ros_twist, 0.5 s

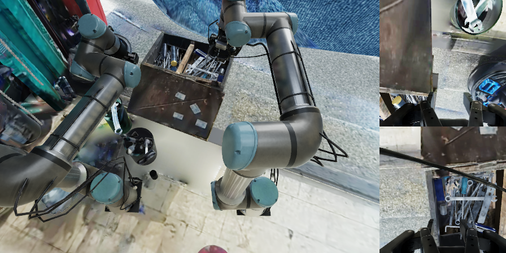R 560 -154 388, 14 -4 -99, 39 92 2, 51. L 529 273 369, 43 -9 -90, 21 98 0, 58. Camera -175 -9 1088, 47 0 -88, 2 -100 1

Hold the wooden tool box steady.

right_twist: {linear: {x: 0.082, y: 0.127, z: -0.058}, angular: {x: 0.06, y: 0.12, z: -0.17}}
right_gripper: {position: 0.041}
left_twist: {linear: {x: 0.077, y: -0.047, z: -0.026}, angular: {x: 0.01, y: 0.02, z: -0.11}}
left_gripper: {position: 0.048}
